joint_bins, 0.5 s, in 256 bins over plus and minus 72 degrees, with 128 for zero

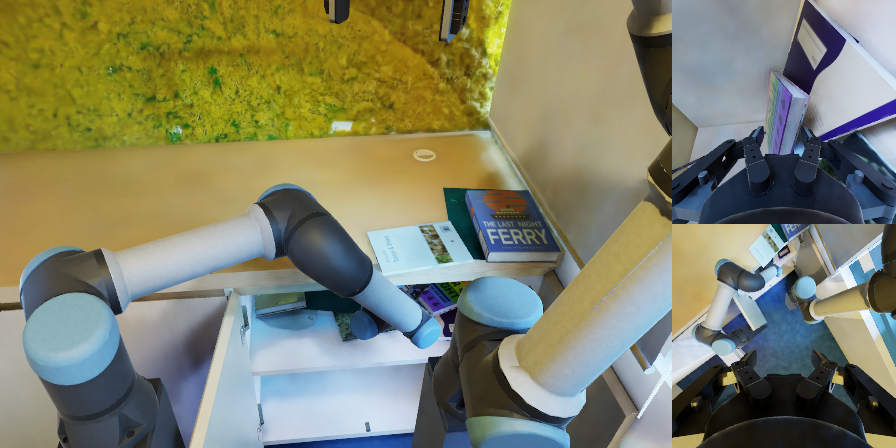R joints -100 -108 52 -34 -90 114, -99 -98 1063, 0 0 -100, -57 -82 0, 85. L joints -244 3 51 -34 76 -95, 552 -371 73, 62 -71 -33, -22 24 -95, 58. Camera -504 -18 1183, 79 -7 -61, -9 -100 0

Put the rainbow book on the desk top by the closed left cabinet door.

128 128 128 128 128 128 255 128 129 125 128 128 129 174
